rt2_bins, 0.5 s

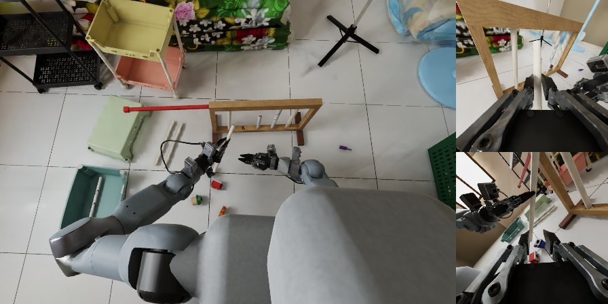R 351 68 161, 18 97 -18, 72 -25 -65, 29. L 413 135 213, 76 -57 -30, -55 -82 15, 15. Camera 75 114 1201, 28 1 -96, 6 -100 0

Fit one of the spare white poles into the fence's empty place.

0 128 128 128 128 128 128 180 129 113 135 122 118 127 255
